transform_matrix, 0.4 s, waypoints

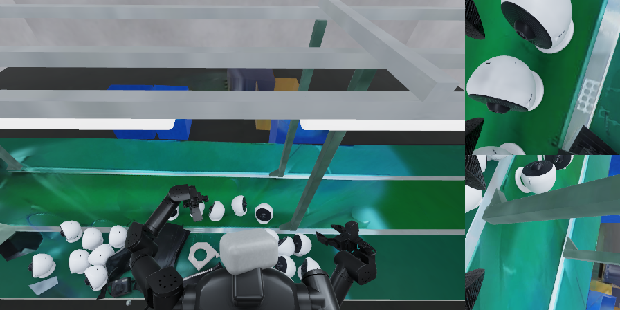R 379 -441 221, 75 32 -58, 38 -93 -2, 92. L 579 250 137, 34 4 -94, -26 96 -6, 92. Camera -123 45 1314, 69 -1 -73, -1 -100 1
right matrix: 0.542 0.377 0.751 0.379 0.202 -0.926 0.319 -0.441 0.816 -0.021 -0.578 0.221; gripper: 0.092
left matrix: -0.903 -0.260 0.341 0.579 -0.264 0.964 0.037 0.250 -0.339 -0.057 -0.939 0.137; gripper: 0.092

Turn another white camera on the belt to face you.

left matrix: -0.906 -0.251 0.340 0.595 -0.255 0.966 0.034 0.258 -0.337 -0.056 -0.940 0.089
